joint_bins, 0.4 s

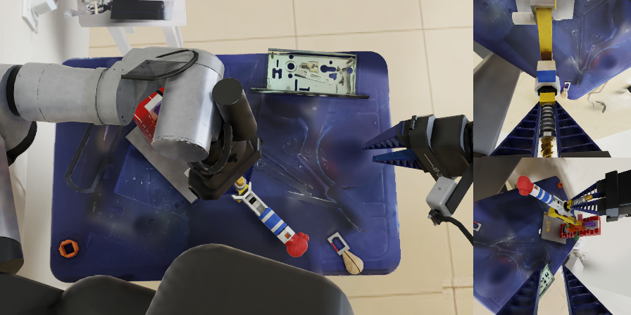R joints -48 -62 30 -83 -119 87 122, 359 -153 292, -25 73 -64, 24 68 69, 32. L joints -67 49 -52 -118 87 87 -52, 263 30 240, -12 -23 -97, 88 -48 0, 20. Camera 138 -1 1166, 18 5 -98, 28 -96 0

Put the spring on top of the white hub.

128 128 128 128 128 128 128 78 126 127 127 129 128 129 126 123
